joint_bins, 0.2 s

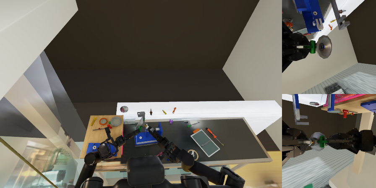R joints -11 -68 46 -132 46 13 -26, 424 -72 265, 68 68 29, -26 -15 96, 10. L joints 2 31 -2 -131 123 40 19, 399 15 271, 49 -87 0, -26 -15 95, 8. Camera -85 24 1179, 68 -4 -73, -3 -100 2

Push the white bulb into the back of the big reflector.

125 132 129 129 130 128 132 0 128 128 128 128 128 128 128 0
